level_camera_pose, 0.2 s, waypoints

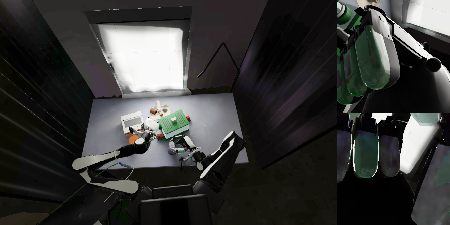R -6 1155 434, -89 -45 -1, 2 0 -100, 33, tips 47 100 70, 48 43 73, 23 73 8, 36 71 -7, 49 71 -22. L -157 1068 474, 8 100 0, 29 -2 96, 48, tips 26 -110 77, 27 -35 81, 18 -73 13, 35 -70 1, 50 -70 -13. Camera 1280, -2 86 51, 100 2 0
R499789358411455499502500400033t500500500i500500500m500500500r500500500l500500500 L461767368508600500529498596048t500500500i500500500m500500500r500500500l500500500

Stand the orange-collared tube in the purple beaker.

R497789359411455499502499400000 L461767368508600500529498596053t500501500
